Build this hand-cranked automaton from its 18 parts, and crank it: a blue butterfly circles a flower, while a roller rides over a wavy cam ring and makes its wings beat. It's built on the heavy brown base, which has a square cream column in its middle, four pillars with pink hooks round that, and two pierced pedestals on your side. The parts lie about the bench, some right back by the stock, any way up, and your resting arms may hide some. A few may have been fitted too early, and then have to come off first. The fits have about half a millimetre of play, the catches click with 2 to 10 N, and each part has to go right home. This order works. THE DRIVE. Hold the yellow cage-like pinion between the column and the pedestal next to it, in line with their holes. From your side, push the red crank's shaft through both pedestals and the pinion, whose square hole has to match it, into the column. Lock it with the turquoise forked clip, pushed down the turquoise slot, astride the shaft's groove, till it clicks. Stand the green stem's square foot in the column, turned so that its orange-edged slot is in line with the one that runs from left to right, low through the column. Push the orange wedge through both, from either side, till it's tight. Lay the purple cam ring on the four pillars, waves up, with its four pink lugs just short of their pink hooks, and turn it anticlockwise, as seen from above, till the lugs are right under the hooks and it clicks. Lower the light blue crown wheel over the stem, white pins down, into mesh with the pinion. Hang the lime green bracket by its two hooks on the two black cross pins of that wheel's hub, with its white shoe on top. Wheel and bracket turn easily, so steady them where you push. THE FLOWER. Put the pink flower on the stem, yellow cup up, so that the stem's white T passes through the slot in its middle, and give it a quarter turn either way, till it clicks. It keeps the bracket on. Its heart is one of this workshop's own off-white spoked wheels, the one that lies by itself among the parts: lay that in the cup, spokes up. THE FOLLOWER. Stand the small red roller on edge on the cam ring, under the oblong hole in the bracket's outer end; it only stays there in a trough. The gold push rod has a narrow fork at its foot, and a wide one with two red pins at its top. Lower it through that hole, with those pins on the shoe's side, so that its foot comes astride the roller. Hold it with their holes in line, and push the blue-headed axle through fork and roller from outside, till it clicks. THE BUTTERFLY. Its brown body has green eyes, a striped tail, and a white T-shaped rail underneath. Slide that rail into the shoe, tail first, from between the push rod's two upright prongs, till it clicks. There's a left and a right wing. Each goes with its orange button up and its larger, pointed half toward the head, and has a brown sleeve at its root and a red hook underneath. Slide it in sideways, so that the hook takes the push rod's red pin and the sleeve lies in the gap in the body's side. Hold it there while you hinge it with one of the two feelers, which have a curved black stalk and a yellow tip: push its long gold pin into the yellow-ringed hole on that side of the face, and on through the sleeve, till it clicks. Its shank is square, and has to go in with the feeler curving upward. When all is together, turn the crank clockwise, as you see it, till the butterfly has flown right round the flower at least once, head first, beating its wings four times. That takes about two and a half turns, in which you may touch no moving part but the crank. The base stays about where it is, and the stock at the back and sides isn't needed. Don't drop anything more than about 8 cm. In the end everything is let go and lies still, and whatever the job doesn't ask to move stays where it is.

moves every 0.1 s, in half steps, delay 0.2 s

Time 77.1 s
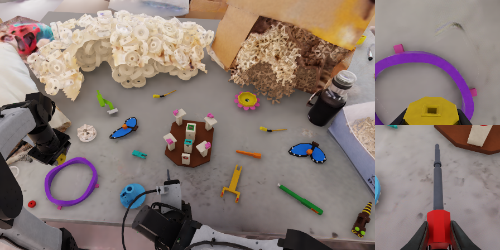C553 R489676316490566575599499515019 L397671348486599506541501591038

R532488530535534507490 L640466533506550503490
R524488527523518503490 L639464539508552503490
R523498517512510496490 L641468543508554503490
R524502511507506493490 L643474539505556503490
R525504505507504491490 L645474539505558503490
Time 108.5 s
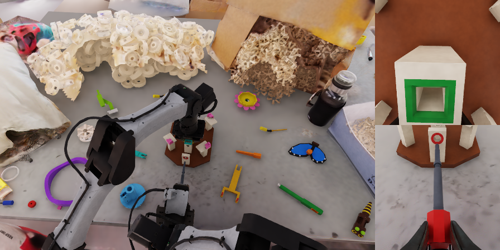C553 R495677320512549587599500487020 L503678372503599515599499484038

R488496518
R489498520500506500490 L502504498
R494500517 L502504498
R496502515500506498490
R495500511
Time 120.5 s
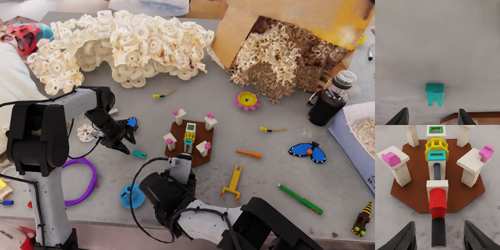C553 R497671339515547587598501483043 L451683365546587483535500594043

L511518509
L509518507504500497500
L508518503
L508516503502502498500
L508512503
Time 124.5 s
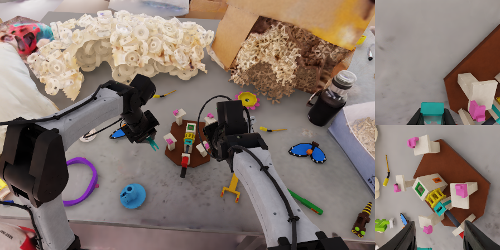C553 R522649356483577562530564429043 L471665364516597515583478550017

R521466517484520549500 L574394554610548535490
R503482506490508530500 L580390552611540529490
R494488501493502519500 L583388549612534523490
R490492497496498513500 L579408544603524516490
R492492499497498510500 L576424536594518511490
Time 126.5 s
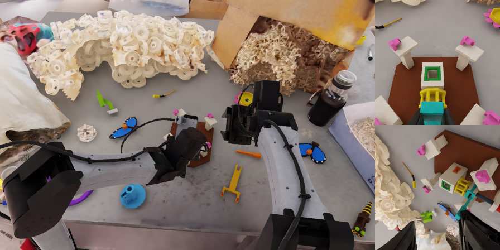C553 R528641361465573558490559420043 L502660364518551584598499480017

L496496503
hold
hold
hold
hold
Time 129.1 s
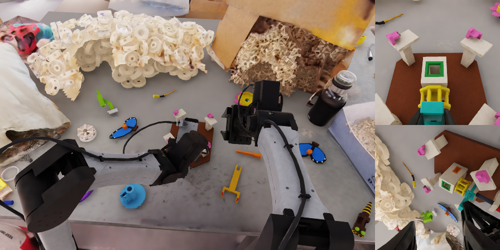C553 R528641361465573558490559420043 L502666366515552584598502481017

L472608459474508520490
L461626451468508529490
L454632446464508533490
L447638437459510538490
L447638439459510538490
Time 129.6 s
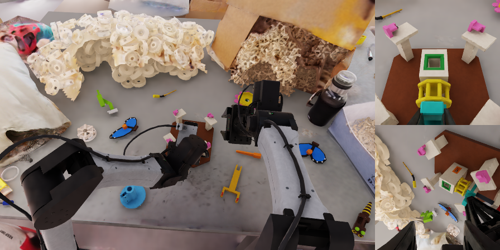C553 R528641361465573558490559420043 L502669365515551585598501482017

L447636439459510538490
L465590462475506524490
L484544486491500509490
L489524493497500505490
L498504498502500500490
L498506498
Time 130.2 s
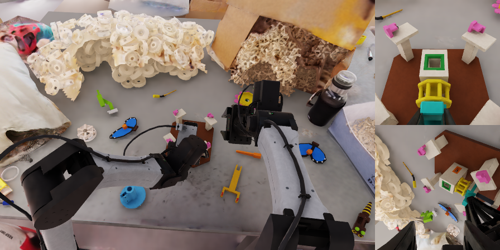C553 R528641361465573559490559420043 L502669365515551585598500482017

L497508496
L496508499
L497508496
L497508496
L497508496
L496508499
L498508498
L499508496
L497508496
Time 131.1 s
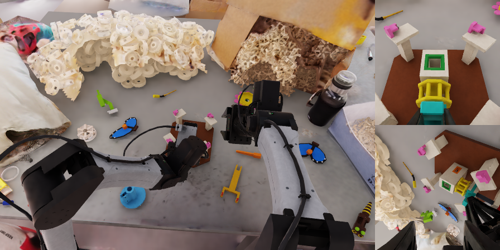C553 R528641361465573559490559420043 L502669365515550585598500482017

L498508498
L500508498
L498508498
R500500500500500500494 L498506498496500503526
R500500500500500500494 L500508498496502503526
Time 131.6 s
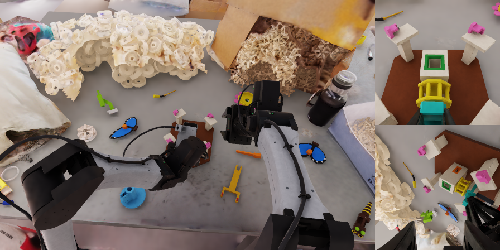C553 R528641361465573559490559420043 L502669365515549586598500482017

L500504498498500502519
L500492502
L503482504
L503482504
R515512492499490480500 L497482496502498498500
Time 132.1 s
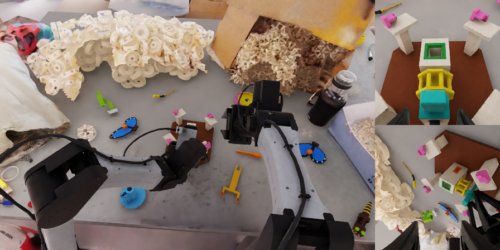C553 R528641361465573559490559420038 L501672364515552584598502481042

R530524484499480462500 L492480489500496498500
R550538469496460438500 L486472472
R564550455491446420500 L482462458502494498500
R577558447484430411500 L489448453505496495500
R583566442477420406500 L500442454507498491500
R585568440467412408500 L498456470507498493500
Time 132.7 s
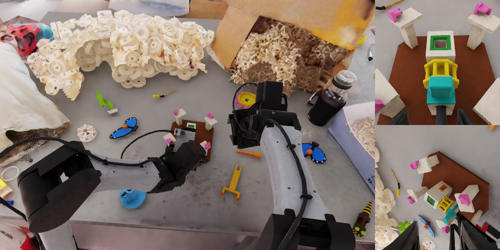C553 R535645358477580554520559422038 L500671360514554583598503482042

R582566436461408410500 L494470485505496495500
R580562436455402419500 L492482497504494497500
R582560436449400424500 L492484499504494497500
R582558438442396433500 L494484499503496495500
R580556436437394440500 L494482501503496495500
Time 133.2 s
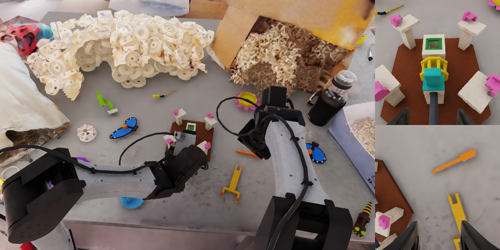C553 R550655349500594534578521441038 L500667356516552584598502481042

R578554437432394449500 L496484499503498495500
R576550437429392455500 L498486500
R574548437424392464500 L500492500
R572546438419392471500
R572546438414394477500
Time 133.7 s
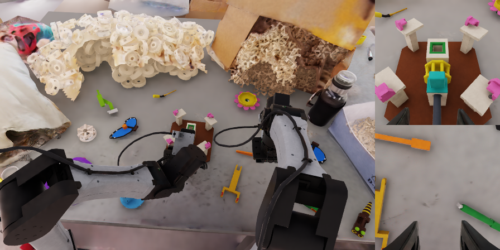C553 R566665342521597509598479496038 L499665356515551585598501482042

R570546436411396484500
R562542437414406492500
R556538440417416499500
R536530451436440505500
R519524459453462509500
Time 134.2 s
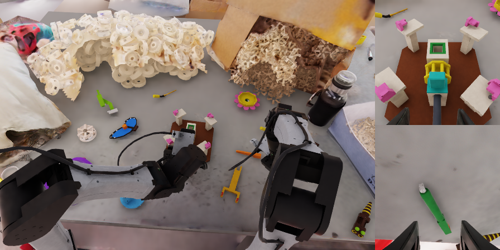C553 R579675334536592483578480559038 L500665356515551585598501482042

R504514467467478507500
R496508472475488506500
R494506473478492505500
R492504473480494505500
R490506473480496505500
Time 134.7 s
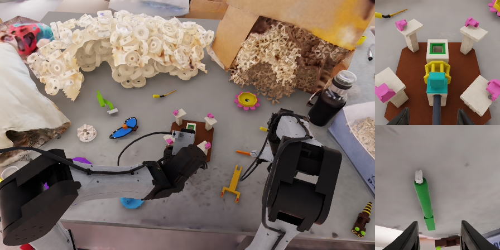C553 R584678332540588475566491575038 L500665356515551585598501482042

R490506473480496505500
R492504475482496504500
R493502479488498504500
R496498486492498503500
R497500492
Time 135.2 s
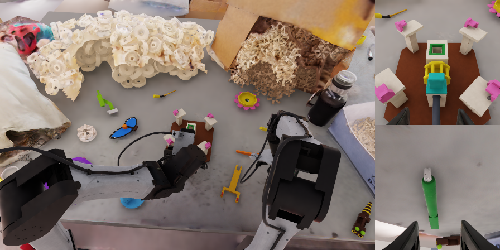C553 R583679330539587471564497576038 L500665356515550585598500482042

R497500496
hold
hold
hold
R509516507506500497500
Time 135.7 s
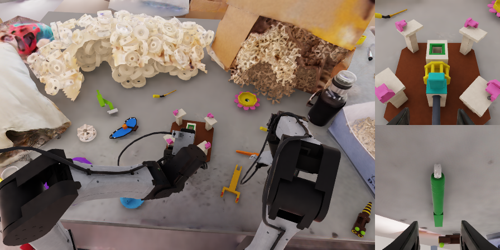C553 R583679329538587469564500577038 L500665356515550585598500482042

R517530510510500497500
R517530510510498497500
R519536503506500497500
R518534500
R516536498
R513534494
R512524498
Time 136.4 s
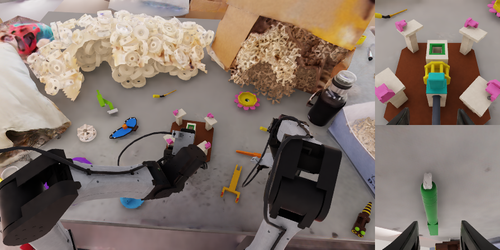C553 R585682329539587471563497577038 L500665356515550585598500482042

R508520497
R507518493500500500500
R504520487
R506520485496502501500
R504520485
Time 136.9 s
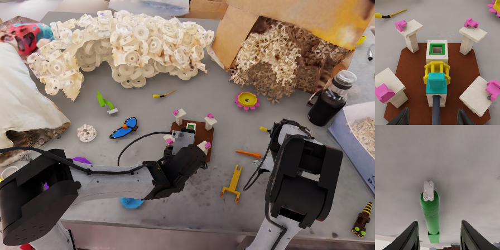C553 R586686327539587471563498577038 L500665356515550585598500482042

R503516492
R501512494
R502510498
R502510498
R502508498
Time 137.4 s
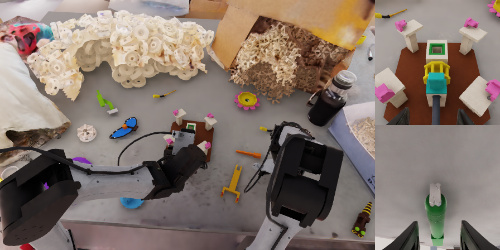C553 R587687326539587469564500577038 L500665356515550585598500482042

R502504498
hold
hold
hold
R500500500500500500491
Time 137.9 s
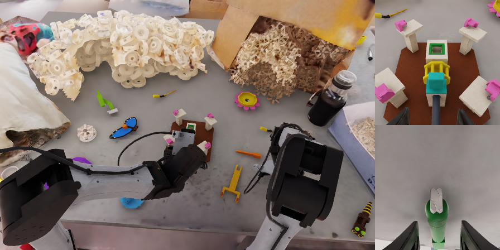C553 R587688325539587469564499577038 L500665356515550585598500482042

R500500500500500500491
R500500500500500500482
R500500500500500500482
R500500500500500500484
R500500500500500500489
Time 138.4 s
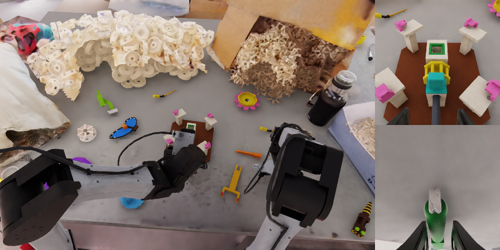C553 R587688326539587469564499577019 L500665356515550585598500482042

R500500500500500500490
R500500500500500502494
R500500500500500502494
R498500500500500500494
hold
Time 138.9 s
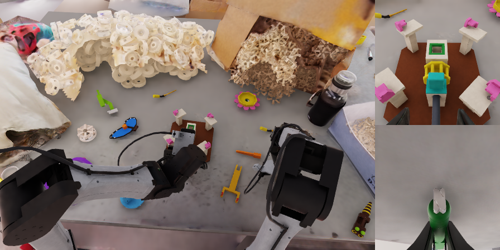C553 R587688326539587469564499577013 L500665356515550585598500482042

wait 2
R495488495498502502490 L487504492489500493500
R494476489496504503490 L475510483480502489500
R478454503510510497490 L443500469469500478500
R465434521523518491490 L418482461461496467500
R437412557554528480490 L399466457458494459500
R413400585577534473490 L397464454456494456500
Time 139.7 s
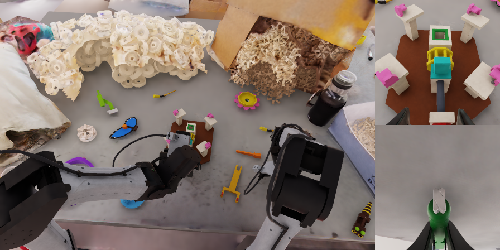C553 R586687324538586467566500576013 L495666353519557580598493481042

R386398598596538477490 L398470451456494458500
R376406598604542482490 L398476451458496459500
R372410600608544495490 L416480465472494470500
R373408604612544505490 L433482479483492478500
R374400608613542517490 L466496485488496489500
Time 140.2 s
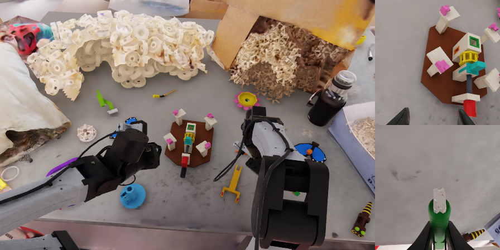C553 R566671339548588501571460558013 L473655348531564570592462493042

R372394609617540526490 L484506488489500495500
R370388611617538540490 L495508491492500499500
R366380615616534553490 L495506493
R362376614612530567490 L495502497
R357368617610526578490 L495502497
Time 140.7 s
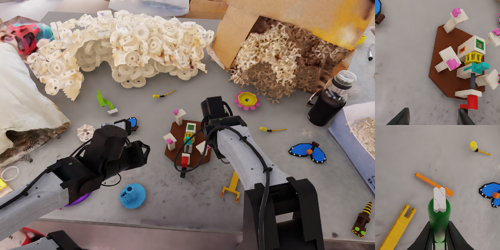C553 R538658356543579544583446516013 L467653346534565568590456497042

R358362612603518585490
R357360608597512590490
R380384593579506578490 L498496500
R400412578564502566490 L498496502
R433450554542500545490 L500496502
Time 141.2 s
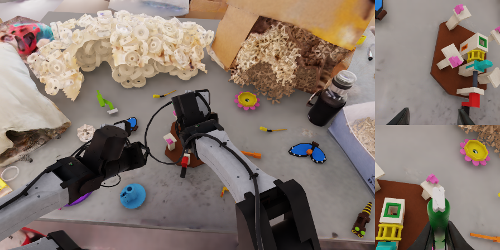C553 R514646371523561576597480487013 L467654346534567566590456499042

R457474536530500528490 L500496502
R479484523523500517490 L502496502
R490490516516502510490 L502496502
R490482516515502508490 L502496502
R490470516515502508490
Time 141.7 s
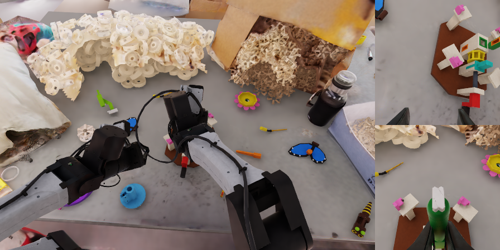C553 R506645377515552584599498484013 L466654346534567566590456499042

R490468516517502510490
R490468516516502510490
R490468516515502508490
R492468513515502508490
R492470513515502508490
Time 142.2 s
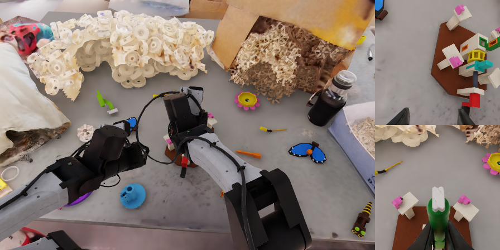C553 R506646378515552584599498484013 L466654346534567566590456499042

R493474511513500506490
R495482507509500505490
R498490502
R498494498
R500498498
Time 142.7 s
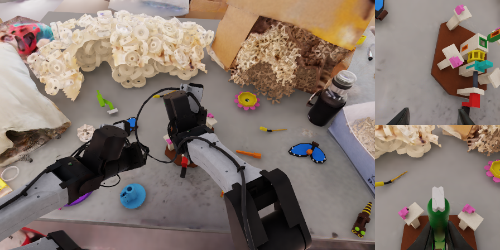C553 R505643380514547587599502483013 L466654346534567566590456499042

hold
hold
hold
hold
hold
hold
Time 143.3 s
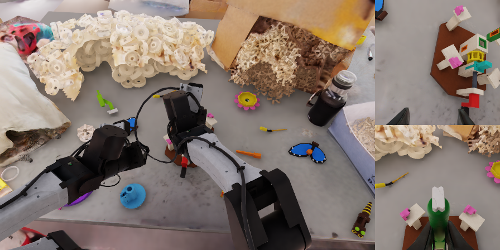C553 R505642380514546588599503483013 L466653346534567567590456499042

hold
R500504498
R498508498498500498490
R498514498496498499490
R496520499494498497490
R496526499494498497490
R494530501492498497490
R494534501491498495490
R494538503489498495490
R494536501491498495490
R494530501492498497490
R494526501494498497490
R494524501494498497490
R494524501494498497490
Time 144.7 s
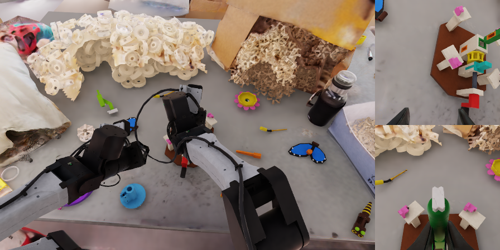C553 R505644380514548587599502483013 L466653346534566567590456499042

R494524501494498497490
R496522501494500497490
R498512498
R500504498
hold
hold
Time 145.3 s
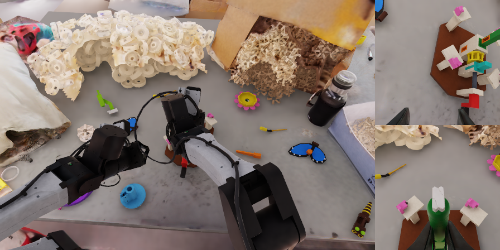C553 R504648380514550586599500484013 L466653346534566567590456499042

R503550481483498494490
R509600462466496489490
R508602469470498490490
R509600475477500491490
R511586476483502492490
R513586476483502492490
R515596478483502490490
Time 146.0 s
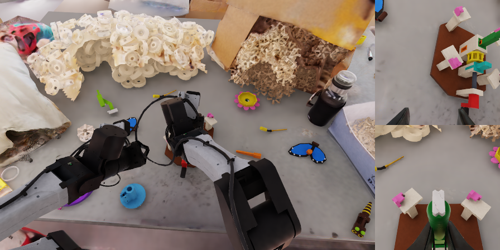C553 R504653379515552584599499483013 L466653346534566567590456499042

R515606476481502491490
R515612476479502491490
R515610474477502491490
R516606472477502491490
R516594470476500489490
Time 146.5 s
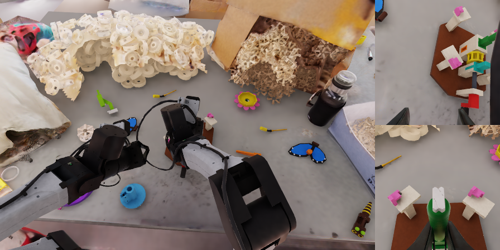C553 R504658380517550585598499481013 L466653346534566567590456499042

R516576470478500489490
R516568470478498489490
R516570470476498489490
R516570470476498489490
R513546480485500492490
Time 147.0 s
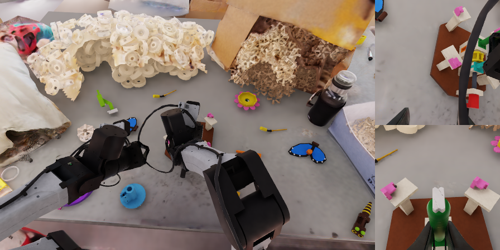C553 R504663380517550585598500480013 L466653346534566567590456499042

R511524490495502495490
R505512495498500498490
R502506498500498500490
R502506498
R504506497
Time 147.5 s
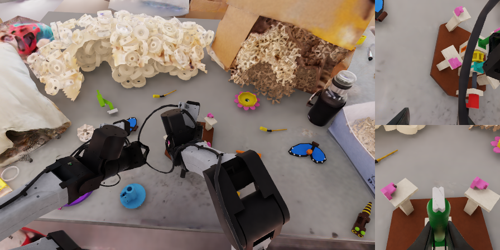C553 R504663380518550585598500480013 L466653346534566567590456499042

R504506497
R502506498
R502508498
R504508497
R502506498
R502506498
R502506498498500500526
R502506498498500500526
R502504500498500500520
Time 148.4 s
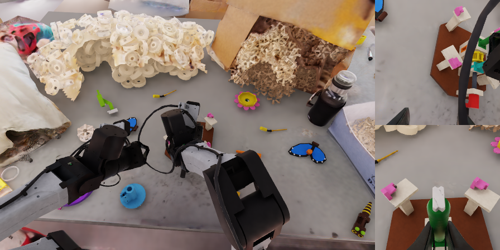C553 R504663380517550585598500480015 L466653346534566567590456499042

R499490506
R495480511507500505500
R495478509506500503500
R497476505506500503500
R498474498506502503500
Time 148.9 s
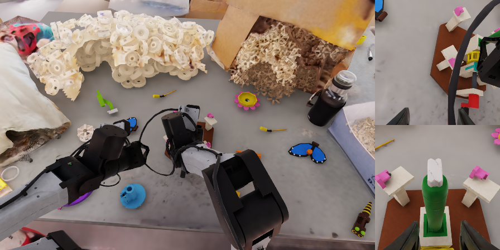C553 R505666378518553583598497481037 L466653346534566567590456499042

R499476476501502504500
R500478456494504503500
R515484431480508513500
R529492417467512521500
R568510420449526537500
R592528423434538549500
R613534438428554560500
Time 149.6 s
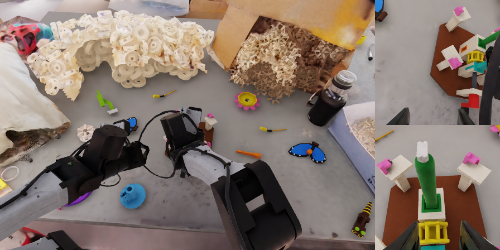C553 R506664370516561577598502478037 L466653346534566567590456499042

R609528443428560566500
R597528444431564572500
R589538443429566574500
R581542442430568578500
R575534445434572580500
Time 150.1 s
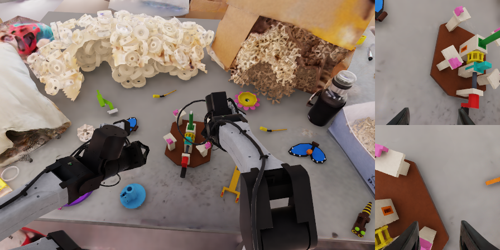C553 R528666365511587549581520445037 L466653346534566567590456499042

R570524450438576581500
R568518454442578581500
R567514458445580582500
R565512459447582582500
R560510464452578577500
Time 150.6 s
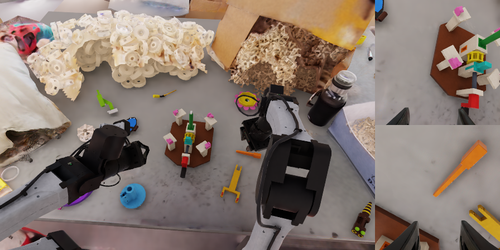C553 R554673362480597516526521406037 L466653346534566567590456499042

R554508466456572573500
R539506474469552553500
R530506484478534533500
R504496483485518520500
R486490490488508516500
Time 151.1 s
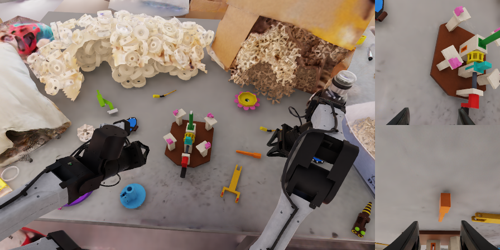C553 R573678360452587514475502403037 L466653346534566567590456499042

R480490487490504514500
R480492485489502512500
R482496484489502512500
R482496484489502512500
R484496486491502509500
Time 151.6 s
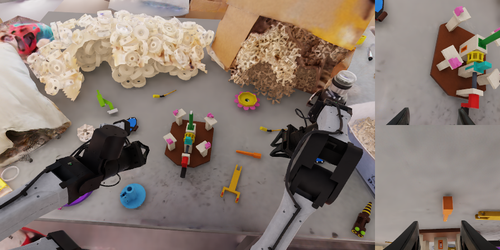C553 R575678360450585516470500404037 L466653346534566567590456499042

R488498489493502507500
R493498493495500505500
R495500497
hold
hold
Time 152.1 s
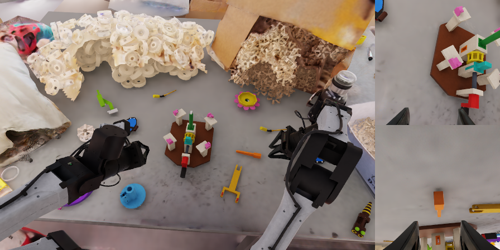C553 R573678358447584513469495405037 L466653346534566567590456499042

hold
hold
R494512513507500495500
R487524526511500492500
R489524526511500492500
R489518524513500492500
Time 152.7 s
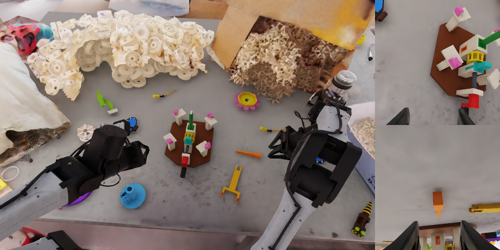C553 R572679358446583512470494405037 L466653346534566567590456499042

R493516521511502492500
R492516513509502495500
R494508515509502495500
R498498516511502494500
R499496510507502495500
